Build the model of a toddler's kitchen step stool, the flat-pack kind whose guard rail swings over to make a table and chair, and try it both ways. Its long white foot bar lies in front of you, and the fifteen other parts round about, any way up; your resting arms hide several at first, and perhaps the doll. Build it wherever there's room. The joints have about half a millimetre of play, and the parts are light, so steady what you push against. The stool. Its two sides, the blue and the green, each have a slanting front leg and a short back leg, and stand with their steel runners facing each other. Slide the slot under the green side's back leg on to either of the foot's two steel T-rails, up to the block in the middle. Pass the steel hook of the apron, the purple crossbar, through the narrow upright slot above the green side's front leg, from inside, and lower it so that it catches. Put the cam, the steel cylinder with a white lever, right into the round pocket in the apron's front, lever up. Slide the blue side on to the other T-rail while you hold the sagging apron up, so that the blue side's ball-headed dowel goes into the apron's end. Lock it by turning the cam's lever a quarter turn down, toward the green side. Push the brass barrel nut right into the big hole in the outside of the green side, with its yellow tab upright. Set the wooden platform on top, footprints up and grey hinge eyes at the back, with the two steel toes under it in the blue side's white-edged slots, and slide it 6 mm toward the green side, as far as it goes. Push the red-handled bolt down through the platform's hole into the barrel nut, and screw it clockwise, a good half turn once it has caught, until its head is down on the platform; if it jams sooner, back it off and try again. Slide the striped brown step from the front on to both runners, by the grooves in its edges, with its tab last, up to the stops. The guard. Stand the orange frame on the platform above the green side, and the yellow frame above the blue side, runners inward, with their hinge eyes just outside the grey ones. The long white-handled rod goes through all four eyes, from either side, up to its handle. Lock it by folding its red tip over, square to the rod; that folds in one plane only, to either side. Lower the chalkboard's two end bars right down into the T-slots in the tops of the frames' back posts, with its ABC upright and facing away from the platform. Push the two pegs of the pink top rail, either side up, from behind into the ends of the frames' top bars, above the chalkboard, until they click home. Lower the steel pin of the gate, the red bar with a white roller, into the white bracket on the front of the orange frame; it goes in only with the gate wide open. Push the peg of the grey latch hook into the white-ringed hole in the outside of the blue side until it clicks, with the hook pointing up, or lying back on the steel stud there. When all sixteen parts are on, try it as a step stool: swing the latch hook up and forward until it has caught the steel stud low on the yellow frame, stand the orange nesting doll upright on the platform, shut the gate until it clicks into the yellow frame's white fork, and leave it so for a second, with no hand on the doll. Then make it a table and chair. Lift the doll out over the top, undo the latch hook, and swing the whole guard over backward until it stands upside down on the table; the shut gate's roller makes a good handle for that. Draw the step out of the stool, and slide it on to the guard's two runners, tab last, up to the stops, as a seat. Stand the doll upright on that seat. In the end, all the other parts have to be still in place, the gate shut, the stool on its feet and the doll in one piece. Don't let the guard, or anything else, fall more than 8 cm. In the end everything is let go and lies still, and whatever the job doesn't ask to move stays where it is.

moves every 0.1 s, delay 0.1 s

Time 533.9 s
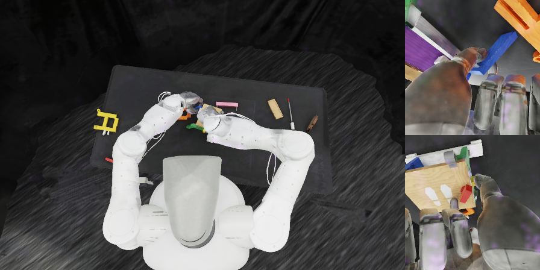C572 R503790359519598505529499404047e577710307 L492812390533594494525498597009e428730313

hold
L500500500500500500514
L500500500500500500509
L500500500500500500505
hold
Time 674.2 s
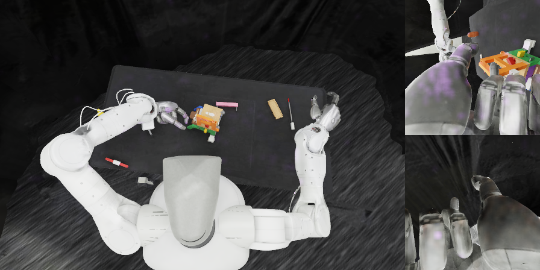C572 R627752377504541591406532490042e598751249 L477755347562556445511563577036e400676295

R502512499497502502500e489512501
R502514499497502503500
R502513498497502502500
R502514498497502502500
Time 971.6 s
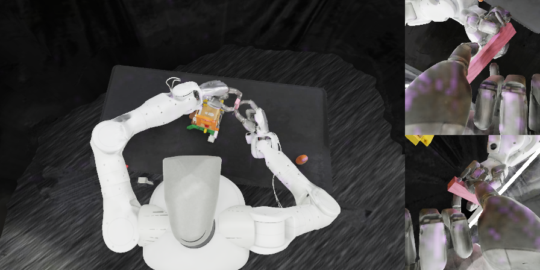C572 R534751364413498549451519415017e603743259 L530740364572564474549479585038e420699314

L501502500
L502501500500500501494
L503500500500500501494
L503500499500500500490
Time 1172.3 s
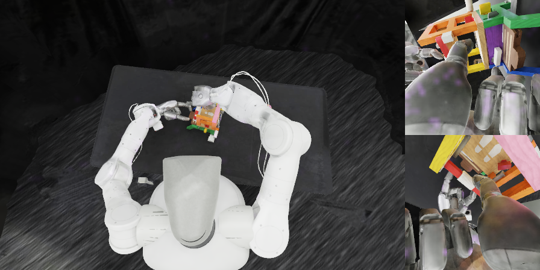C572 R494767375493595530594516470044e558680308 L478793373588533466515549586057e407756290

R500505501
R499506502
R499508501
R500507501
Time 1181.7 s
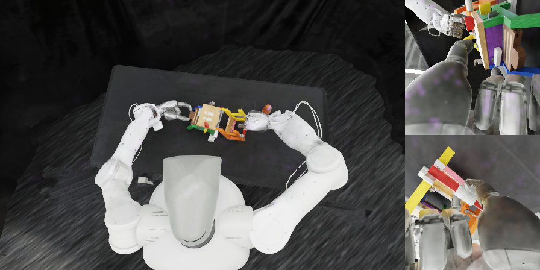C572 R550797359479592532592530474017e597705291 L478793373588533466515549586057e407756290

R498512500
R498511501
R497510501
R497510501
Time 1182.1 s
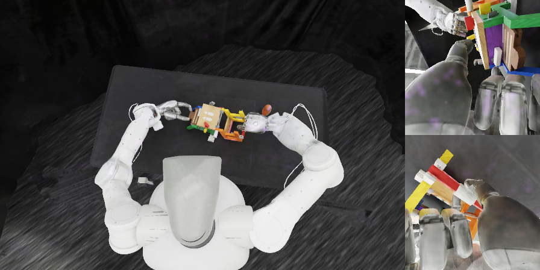C572 R550802359478592533592531474017e596708293 L478793373588533466515549586057e407756290

R497509501500500501490
R497507500
R498506500e501510498
R498505501e502509497
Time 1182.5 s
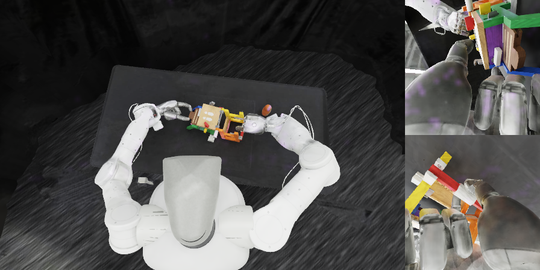C572 R548806360477592533591532475017e594711294 L478793373588533466515549586057e407756290

R498504501501500501490
R498505500
R498505500
R498504501
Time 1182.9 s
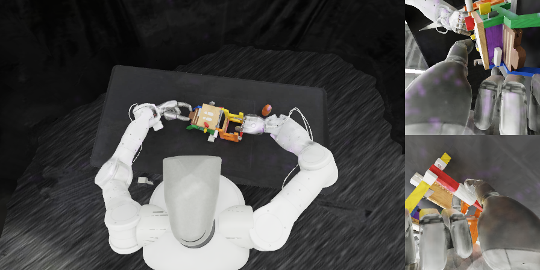C572 R548807360477591534591533475017e594713294 L478793373588533466515549586057e407756290

R498503501
R498503500
R499503500
R499503501
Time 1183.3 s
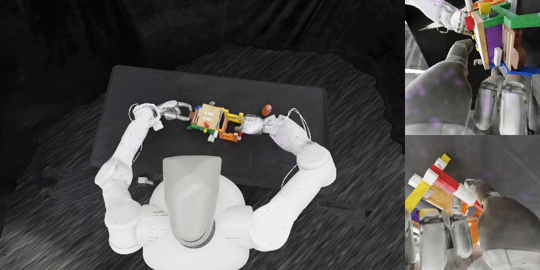C572 R547809360477591534591533475017e593714295 L478793373588533466515549586057e407756290

R498503501
R498503500
R498503500e501507498
R499502501e502507497
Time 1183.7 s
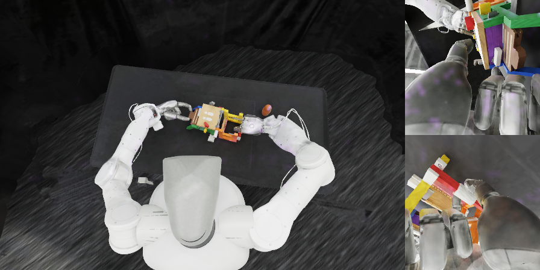C572 R547810360477591534591533475017e593715295 L478793373588533466515549586057e407756290

R499502501
R499503500
R498503500
R499502501
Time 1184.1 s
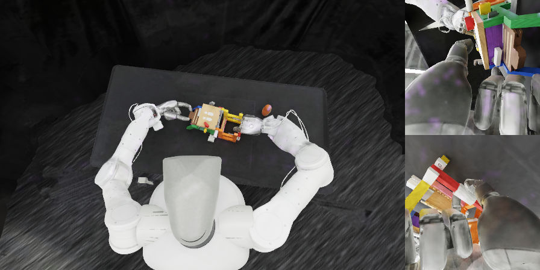C572 R546811360477591534591533475017e593717294 L478793373588533466515549586057e407756290

R499501500
hold
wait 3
R500500500501500501514
R500500500500500501511
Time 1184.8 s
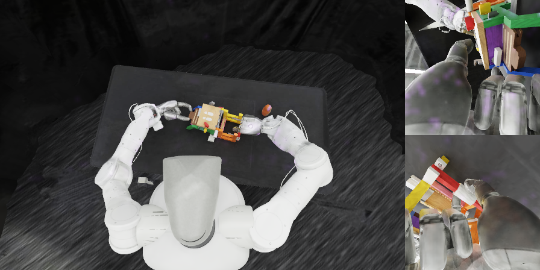C572 R546812360476591534591533475017e593718295 L478793373588533466515549586057e407756290

R500500500500500500508
hold
hold
hold
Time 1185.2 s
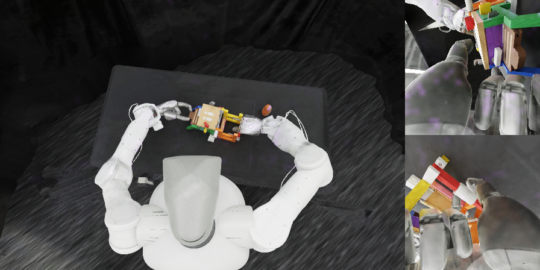C572 R546812360476591534591533475023e593718295 L478793373588533466515549586057e407756290

R502498502500500500519
R504497503500500500519
R503498502500500500510
hold
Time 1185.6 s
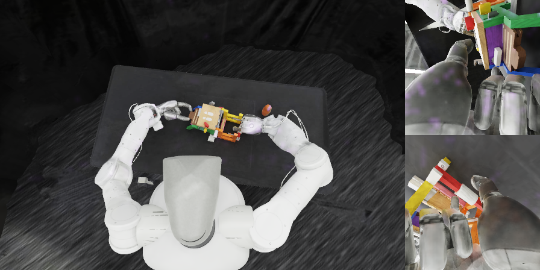C572 R547811361476591534591533475039e593718295 L478793373588533466515549586057e407756290

hold
hold
R500497500 L500494500498498499500
R501495499 L500488499496497499500
R501496499 L499491499497498499500
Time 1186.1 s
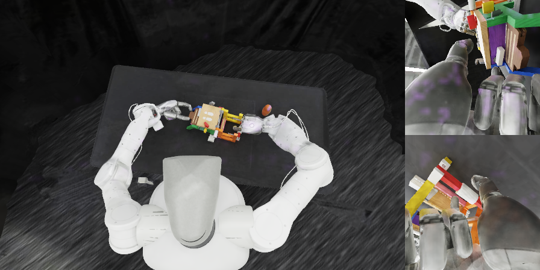C572 R547810361476591534591533475040e593717294 L478791373589532467514551585057e406756289

R501496499 L499491500496497499500
R501494498 L499488499494496499500
R502492498 L498486499494496498500
R502492498 L498487499494495498500
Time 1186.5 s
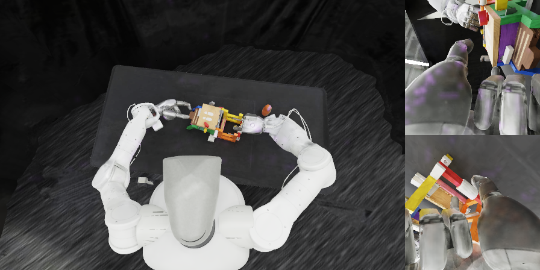C572 R547807360476591534591534475040e595715293 L478786373591528469510556582057e404756287

R501495499 L499491500495497499500
R502493498 L499491499493496499500
R502489497 L499488499490493498500
R502490498 L498490499491493498500
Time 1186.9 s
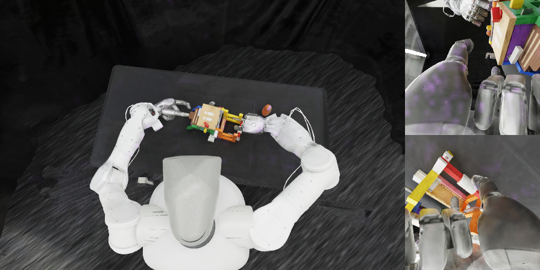C572 R548804360476591534591533475040e596713292 L478781373593523473506564576057e402756285

R502493498 L498492498489492497491e487492497
R501495498 L497492498486491496491e483488497
R501497499 L495496499485490496492
L497499498485490496500
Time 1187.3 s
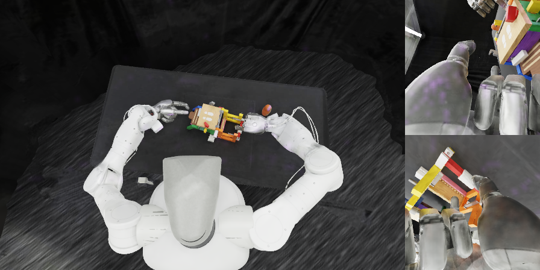C572 R548801359476591534591533475040e598711290 L477778372597514482501577564049e397754284

L498504497485490496494e489492497
L498507498485490496495e488489499
L496511499486491497494
L498514498487492497500
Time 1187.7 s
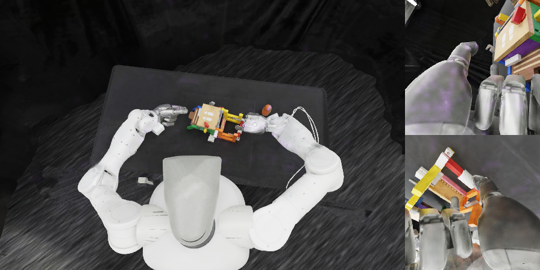C572 R548801359476591534591533475040e598711290 L476780371600506494497589545040e393752282

L499511498491494498500
L499510499493495499500
L499513499492494498500e495491503
L499514499491494498500e495490504
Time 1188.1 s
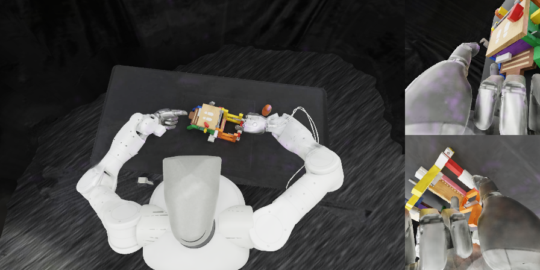C572 R548801359476591534591533475040e598711290 L475785371600503503496595531037e392751281

L497511501493495499500
L499511500494496498500
L500514498494496498500
L500515498494496498500e498492505
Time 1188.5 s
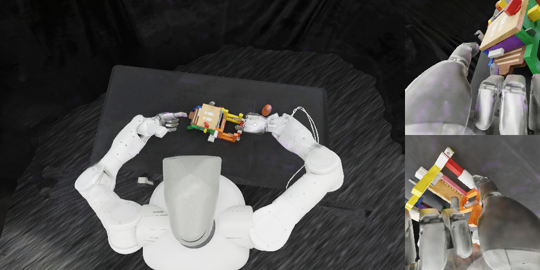C572 R548801359476591534591533475040e598711290 L474790371599501510497598520037e391749282

L499514499494496498500e497489508
L497512501495496499500
L499508500497498500500
L500507500497499500500
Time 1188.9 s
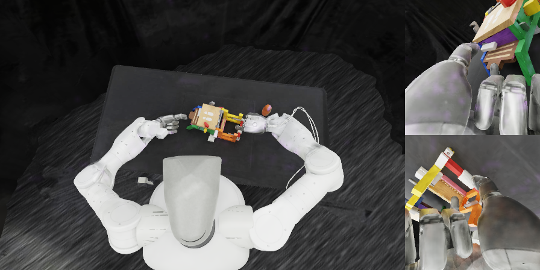C572 R548801359476591534591533475040e598711290 L474796370599500516498599513037e391747284

L500509500497498499500e500493506
L501510499497498499500e499492507
L499508501498498500500
L500508500498498499500
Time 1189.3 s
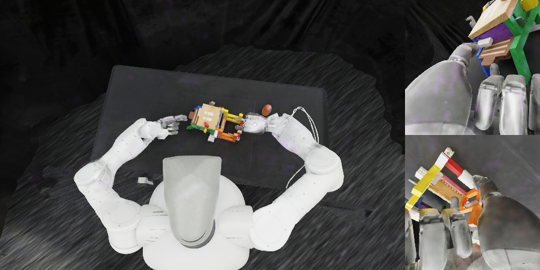C572 R548801359476591534591533475040e598711290 L474799370598500518498600508037e391746286

L500507499498499499500
L500506499498499499500e500494506
L500506499e500492507
L499504501499499500500
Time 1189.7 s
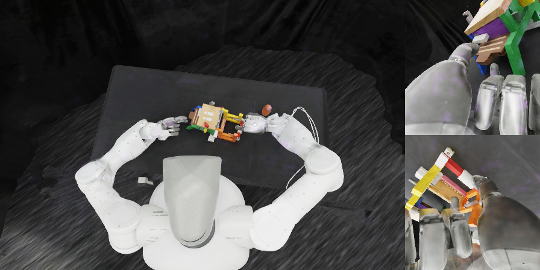C572 R548801359476591534591533475040e598711290 L474803370598500520499600505037e392745287

L500504500
L501504500498499500500
L501505499
L500503499
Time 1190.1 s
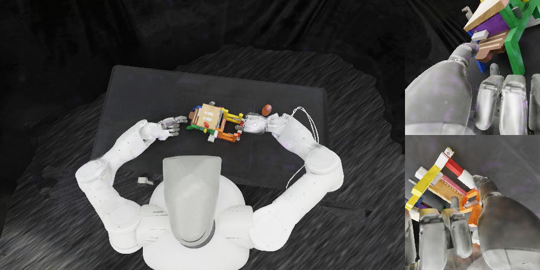C572 R548801359476591534591533475040e598711290 L474804370598500521499600503037e392744288

L500503500499499499500e500493506
L500503500e500492507
L500502501
L500503500
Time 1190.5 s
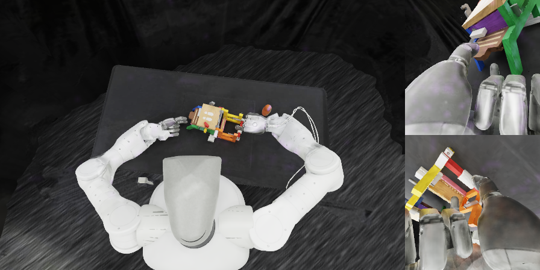C572 R548801359476591534591533475040e598711290 L474805370597500522500600502037e392743289

L500504500499500500500
L500504499
L501504499499499500500
L501504499e501495505
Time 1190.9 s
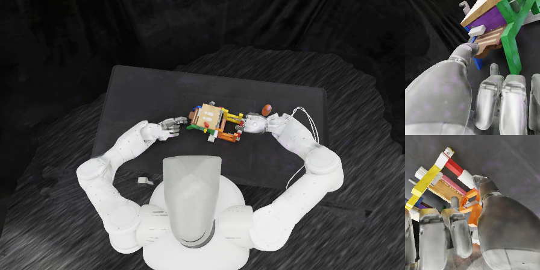C572 R548801359476591534591533475040e598711290 L474807370597500523499600501037e393743289

L501503500499500499500e501494506
hold
hold
hold
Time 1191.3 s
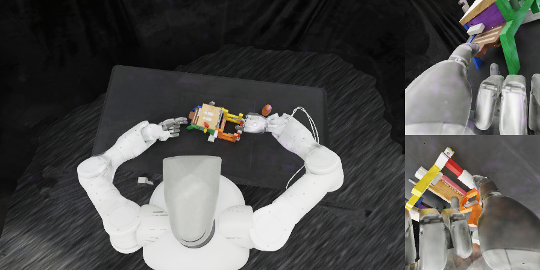C572 R548801359476591534591533475040e598711290 L474808370597500523500600501037e393742291

hold
L504500501
L508500502
L507500502
L506500502
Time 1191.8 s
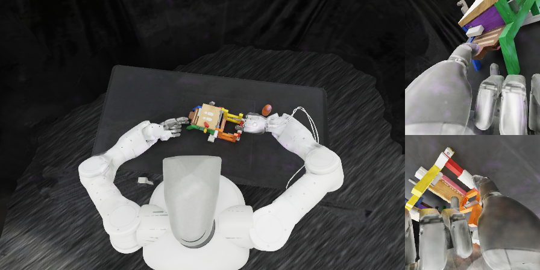C572 R548801359476591534591533475040e598711290 L476808370597500523500600500037e394743292

L507500503
L508500503
L507500503e504495507
L505500503e504494507
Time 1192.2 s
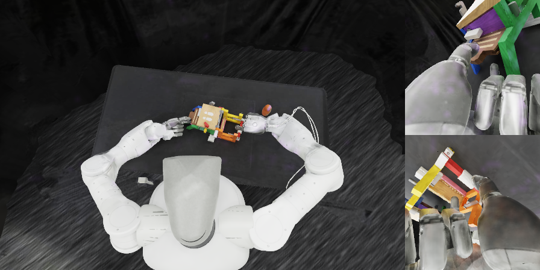C572 R548801359476591534591533475040e598711290 L479808371597500523500600500037e396743293

L505499503
L505499501
L504500501
L503500501500499500496
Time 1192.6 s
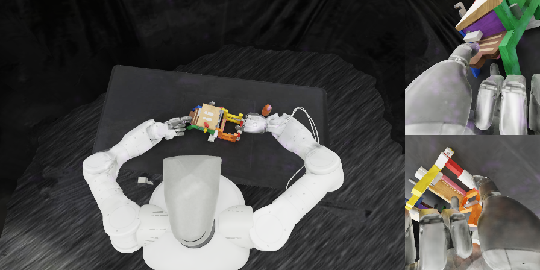C572 R548801359476591534591533475040e598711290 L481808372597500523500600500037e398742295

L503500502
L503500502
L504500501
L504500501e503495506
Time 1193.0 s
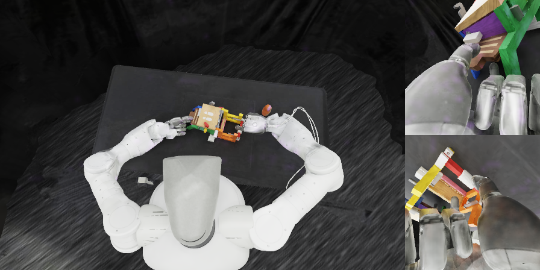C572 R548801359476591534591533475040e598711290 L482808372597500523500600500033e398742295

L503500502e503495506
L503499503
L503500502500500500493
L502500502500500500493
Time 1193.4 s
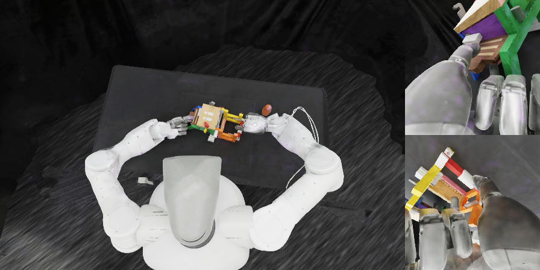C572 R548801359476591534591533475040e598711290 L484808373597500524500600500031e400741297

L502500502500500500490
L502500503500500500493
L501500502500500500494
L501500502
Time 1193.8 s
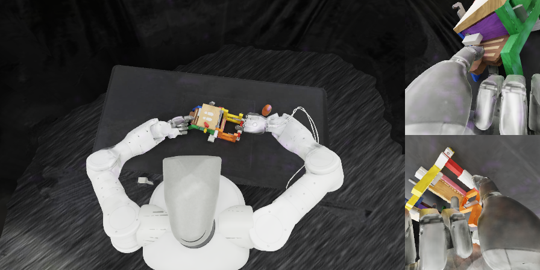C572 R548801359476591534591533475040e598711290 L484808373597500524500600500017e401741297

L501500501500500500485
L500500500500500500486
L500500500500500500492
L500500500500500500492
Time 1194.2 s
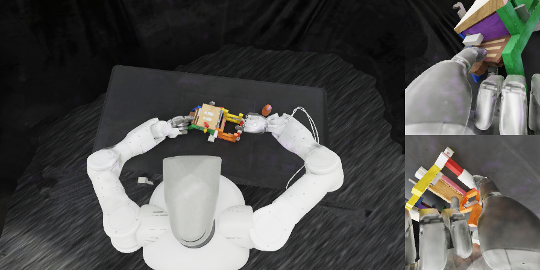C572 R548801359476591534591533475040e598711290 L484808374597500524500600500010e401741298

L500500500500500500492
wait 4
L497500501
L495500501
L492500502
L491500503
L491500503
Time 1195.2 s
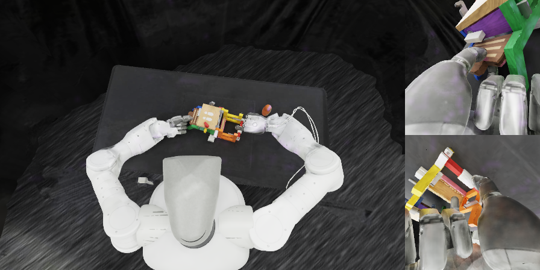C572 R548801359476591534591533475040e598711290 L482808374597500523500600500010e400741297

L494500502
L494500502
L494500502
L494500502e499494503
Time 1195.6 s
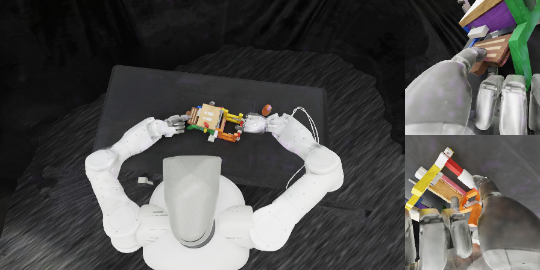C572 R548801359476591534591533475040e598711290 L480808375597500524500600500010e400741297

L494500501e500493504
L494500502
L496500502
L497500501
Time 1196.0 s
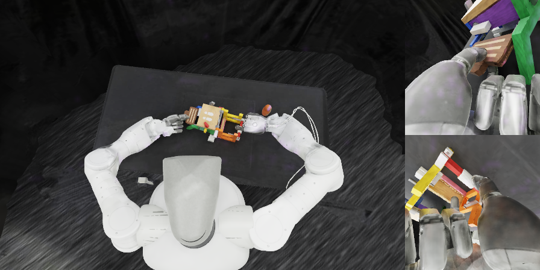C572 R548801359476591534591533475040e598711290 L478808376597500524500600500010e399739298

L497499501
L496499501
L496500501
L496500501
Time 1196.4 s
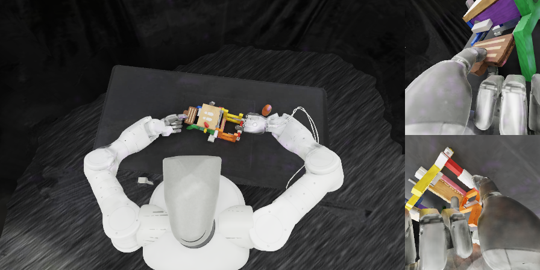C572 R548801359476591534591533475040e598711290 L476808376597500524500600500010e399739298

L496500501
L496500501e501494504
L497500501e501494504
L498498503
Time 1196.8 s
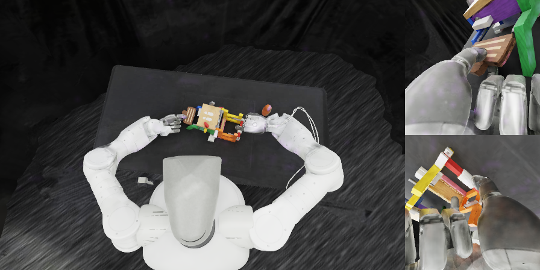C572 R548801359476591534591533475040e598711290 L475809376597500524500600500010e399738298

L497499502
L497499501
L498500501
hold
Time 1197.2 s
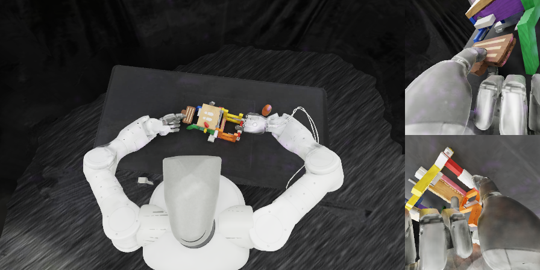C572 R548801359476591534591533475040e598711290 L474808377597500524500600500010e399737299

hold
hold
L500496498501501501493
L499493496503503503493
L497491495506504505493
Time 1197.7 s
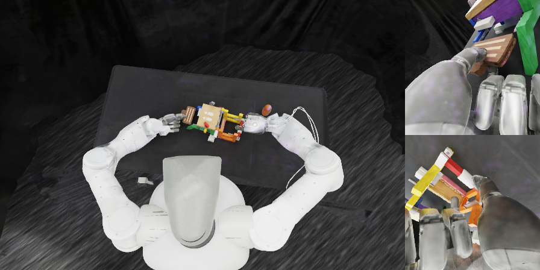C572 R548801359476591534591533475040e598711290 L474807376598501522499600501010e398736298

L497489493507505506493
L497489494507504506493
L497490494508505507493
L497490492509506508493
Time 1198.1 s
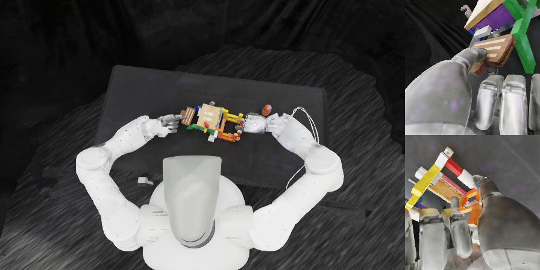C572 R548801359476591534591533475040e598711290 L473803373599507515491599512010e394732297

L497491493508505507493
L496492492508505507493
L496492491510507508493
L497494494508505506493
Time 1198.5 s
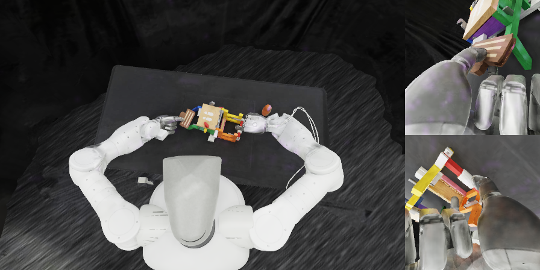C572 R548801359476591534591533475040e598711290 L472799369598516507482595526010e390728296

L497494493508505507493
L497493490510507509493
L497495494507504506493
L497496494508505506493
